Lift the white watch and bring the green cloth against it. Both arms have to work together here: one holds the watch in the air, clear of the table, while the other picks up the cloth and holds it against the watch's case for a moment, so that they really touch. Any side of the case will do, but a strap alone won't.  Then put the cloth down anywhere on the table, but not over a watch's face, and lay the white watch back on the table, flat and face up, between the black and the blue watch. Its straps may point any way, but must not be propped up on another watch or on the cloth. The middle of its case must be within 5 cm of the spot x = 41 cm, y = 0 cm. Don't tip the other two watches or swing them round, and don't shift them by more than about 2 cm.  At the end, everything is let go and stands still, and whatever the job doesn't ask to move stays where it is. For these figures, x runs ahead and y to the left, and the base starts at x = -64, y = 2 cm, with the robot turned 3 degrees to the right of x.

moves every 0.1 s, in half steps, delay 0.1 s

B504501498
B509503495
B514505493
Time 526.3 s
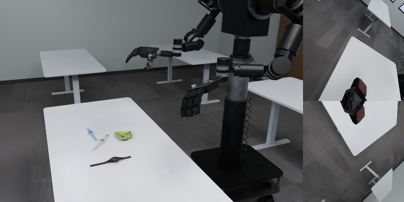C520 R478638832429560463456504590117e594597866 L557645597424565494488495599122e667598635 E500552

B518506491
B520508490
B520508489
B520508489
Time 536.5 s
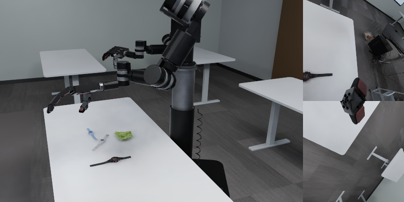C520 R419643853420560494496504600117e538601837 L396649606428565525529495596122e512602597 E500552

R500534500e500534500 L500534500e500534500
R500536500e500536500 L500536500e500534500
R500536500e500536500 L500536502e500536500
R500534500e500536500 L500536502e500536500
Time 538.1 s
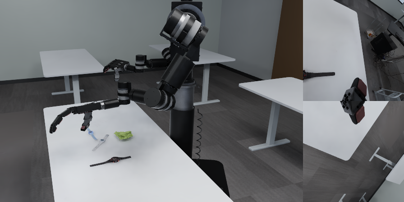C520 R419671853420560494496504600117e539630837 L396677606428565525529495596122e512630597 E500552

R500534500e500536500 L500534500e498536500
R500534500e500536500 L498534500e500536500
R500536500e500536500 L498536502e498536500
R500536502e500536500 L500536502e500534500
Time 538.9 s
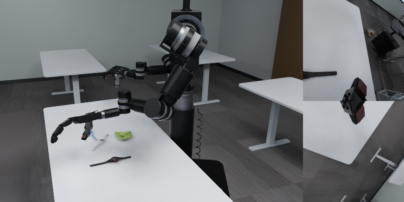C520 R419685853420560494496504600117e538643837 L396691606428565525529495596122e512644597 E500552

R502536500e500536500 L500536500e500536500
R502534500e502536500 L500536500e500534500
R500534500e500534500 L500536500e500534500
R500536500e500534500 L500534500e500536500
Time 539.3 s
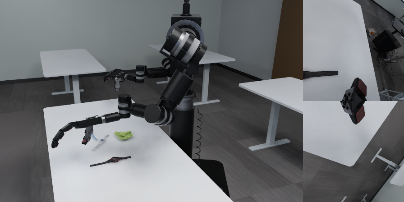C520 R419691853420560494496504600117e539650837 L396698606428565525529495596122e512651597 E500552

R500536500e500536500 L500534500e500536500
R500536500e500536500 L500536500e500536500
R500522500e500524500 L500524500e500524500
R500510500e500512500 L500510500e500510500
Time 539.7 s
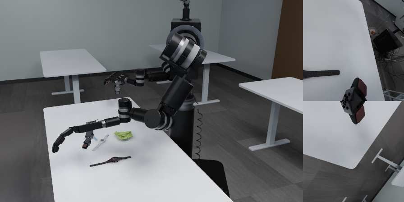C520 R419698853420560494496504600117e539656837 L396704606428565525529495596122e512657597 E500552

R500506500e500506500 L500504500e500506500
R500506500e500508500 L500506502e500508500
R500504500e500510502 L500506502e500510500
R500504500e500512502 L498504500e500512498
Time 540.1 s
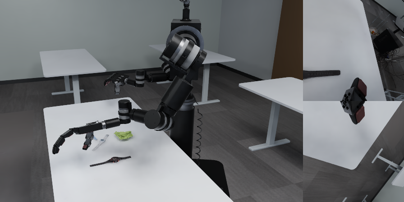C520 R419699853420560494496504600117e538657837 L396705607428565525529495596122e512658597 E500552

R500508502e500510500 L498508500e500510498
R500506502e500508500 L500506500e500508500
R500506500e500508502 L500504500e500510498
R500506500e500510502 L500506500e500512498
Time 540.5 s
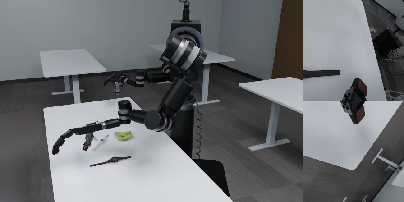C520 R419700853420560494496504600117e538658837 L396706607428565525529495596122e512659597 E500552

R500506500e500508500 L500508500e500508500
R502506500e500506500 L500504500e500506500
R500506500e500508500 L500506500e500508500
R500506500e500510500 L500506500e500510498
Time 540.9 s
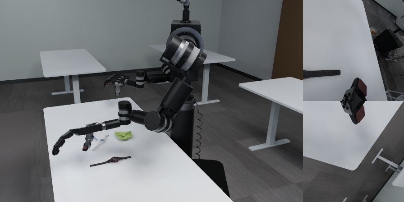C520 R419701854420560494496504600117e538659837 L396707606428565525529495596122e512660597 E500552

R500506500e500512502 L500504500e500512498
R500506500e500510502 L500508500e500510500
R502506500e500508500 L500506500e500508500
R500506500e500510500 L500506500e500510500
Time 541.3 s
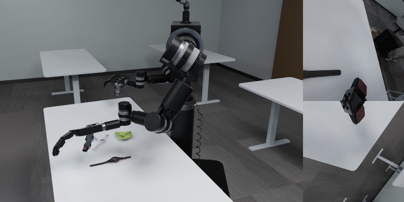C520 R419702853420560494496504600117e538660837 L396708606428565525529495596122e512661597 E500552

Re500510502 L500504502e500510498
Re500506500 Le498504500
Re500500500 Le500500500
Re500500500 Le500500500
